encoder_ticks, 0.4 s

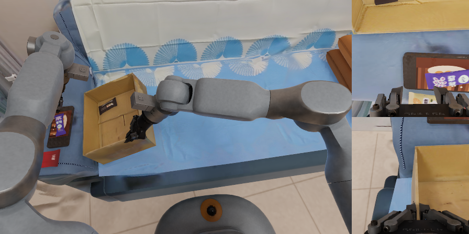R joints 29 92 -72 69 75 -37 -33, 451 310 170, -10 62 -78, 99 9 -6, 5. L joints 133 50 -79 -47 -5 6 81, 616 565 207, 3 44 -90, -100 -3 -5, 49. Camera 156 161 843, 48 -6 -87, -13 -99 0
2383,3090,1230,2836,2904,1625,1667,5,3563,2619,1153,1509,1989,2116,2967,49

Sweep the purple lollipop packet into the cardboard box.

2383,3090,1230,2836,2904,1625,1667,0,3504,2564,1233,1516,1871,2138,3044,50
